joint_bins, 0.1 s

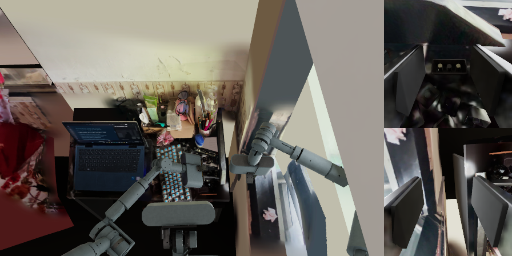R joints 30 59 10 -91 77 93 -116, 468 -257 188, 0 0 -100, 9 100 0, 48. L joints -163 -107 127 -50 -57 50 71, 545 -142 26, 5 -84 -55, -100 -6 1, 44. Camera 52 -25 1397, 48 -1 -88, -3 -100 0

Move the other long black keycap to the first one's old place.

128 128 128 128 128 128 128 136 129 130 129 122 130 130 123 124
